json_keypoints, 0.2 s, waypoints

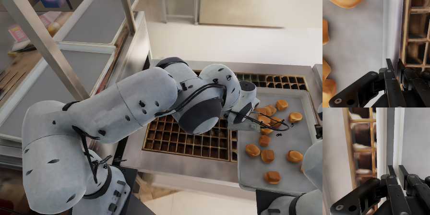R 445 -600 -231, -1 5 -100, 0 100 5, 12. L 442 -208 -234, -1 -11 -99, 0 99 -11, 11. Camera -106 7 719, 54 19 -82, 19 -98 -10
{"right": {"points": [445.7, -605.5, -111.0, 444.7, -615.8, -231.7, 444.6, -583.4, -230.1]}, "left": {"points": [443.1, -195.2, -114.3, 442.2, -192.5, -235.3, 442.2, -223.8, -231.9]}}

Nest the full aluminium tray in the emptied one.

{"right": {"points": [444.8, -614.7, -115.1, 444.1, -618.7, -235.4, 444.1, -598.5, -234.4]}, "left": {"points": [443.6, -204.5, -115.1, 442.9, -207.3, -235.5, 442.8, -227.2, -233.4]}}
